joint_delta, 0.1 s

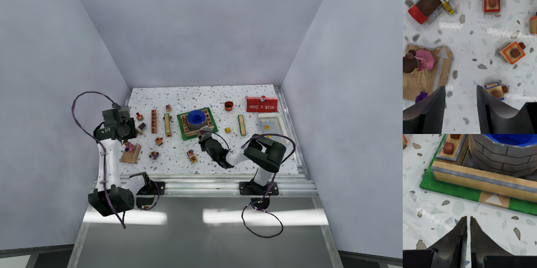R joints 60 95 28 50 27 7, 264 7 82, 83 51 -24, 52 -85 0, 2. L joints 14 55 59 -55 3 5, 236 357 200, 64 11 -76, 15 -99 -2, 28. Camera -208 -47 932, 51 5 -86, 1 -100 -5

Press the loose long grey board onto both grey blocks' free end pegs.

R462541517497276437501 L500500500500500500501
